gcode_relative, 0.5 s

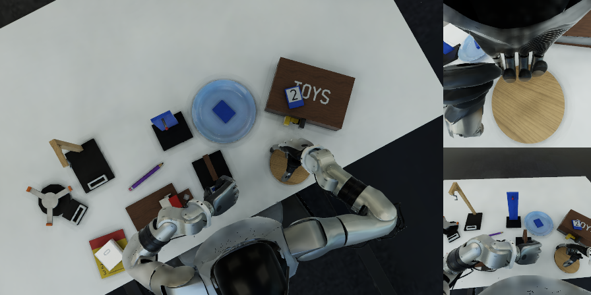R 153 -189 30, -39 57 -73, -85 8 52, 79, tips -15 -45 139, -18 -143 132, 5 -76 88, 19 -80 86, 30 -85 75. L 170 -11 102, 51 1 -86, -22 -97 -13, 52, tips -6 65 137, -7 131 135, 7 79 84, 22 81 85, 36 82 77. Camera 183 -22 1339, 6 -3 -100, -40 -92 0

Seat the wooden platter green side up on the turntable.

T1 G91 G1 X-37.5 Y-21.2 Z0.0 A0.0 B0.3 C-0.2 S83.3
T2 G91 G1 X0.0 Y0.0 Z0.0 A0.0 B0.0 C0.0 S55.7
